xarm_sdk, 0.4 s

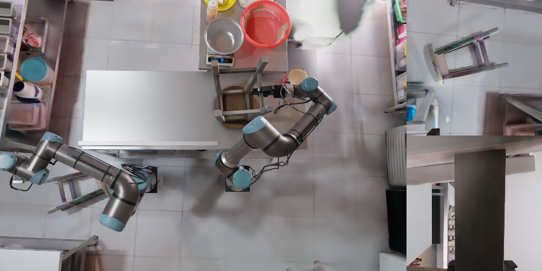R 485 -353 1161, 0 100 -4, 0 4 100, 45. L 81 808 1217, -1 20 -98, 0 98 20, 88. Camera 3 -3 2736, 15 -4 -99, -1 -100 4
right.set_servo_cartesian([484.9, -353.2, 1161.4, 92.3, 0.1, 180.0])
right.set_gripper_position(434)
left.set_servo_cartesian([81.0, 808.4, 1217.4, 168.6, -0.4, -179.9])
left.set_gripper_position(849)

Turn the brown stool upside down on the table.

right.set_servo_cartesian([484.1, -359.1, 1158.9, 91.2, 0.0, 180.5])
right.set_gripper_position(428)
left.set_servo_cartesian([80.9, 808.6, 1217.4, 168.6, -0.5, -179.9])
left.set_gripper_position(850)
